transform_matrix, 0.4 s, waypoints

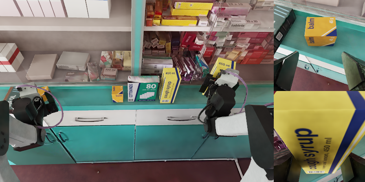R 484 -354 1037, 91 -41 0, -41 -91 0, 66. L 447 410 940, 91 32 -26, 33 -95 -1, 86. Camera -8 14 1591, 63 -4 -78, -2 -100 3
right matrix: -0.005 -0.407 0.914 0.484 0.002 -0.914 -0.407 -0.354 1.000 0.000 0.005 1.037; gripper: 0.066
left matrix: 0.252 0.326 0.911 0.447 0.079 -0.945 0.317 0.410 0.965 -0.007 -0.264 0.940; gripper: 0.086

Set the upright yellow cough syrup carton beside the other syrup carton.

right matrix: 0.025 -0.080 0.996 0.497 0.003 -0.997 -0.080 -0.274 1.000 0.005 -0.025 1.019; gripper: 0.061
left matrix: 0.250 0.326 0.912 0.447 0.080 -0.945 0.316 0.410 0.965 -0.006 -0.263 0.940; gripper: 0.087
